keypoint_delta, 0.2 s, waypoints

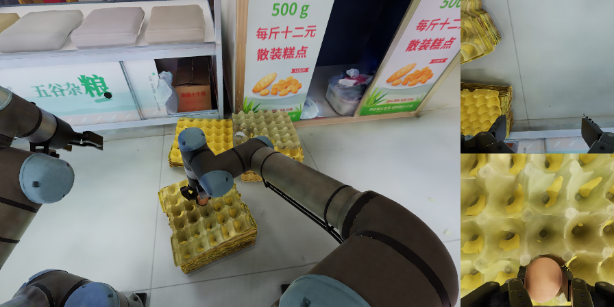R -103 731 436, -1 100 1, -92 0 -38, 43. L -434 492 468, -1 88 47, -100 1 -5, 87. Camera 920, 0 74 67, 100 0 0

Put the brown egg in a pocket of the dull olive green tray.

R500507500515501507485501494 L500500500495500500504500500
